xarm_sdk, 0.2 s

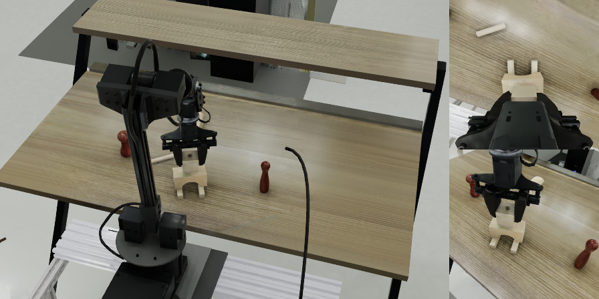R 213 13 78, -2 0 -100, 40 -92 0, 30. Camera -591 -293 839, 73 22 -65, 28 -96 0
arm.set_servo_cartesian([212.7, 13.2, 78.2, -179.7, 1.3, 23.3])
arm.set_gripper_position(495)

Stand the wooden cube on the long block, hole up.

arm.set_servo_cartesian([212.3, 15.8, 72.3, -179.8, 1.3, 25.8])
arm.set_gripper_position(254)
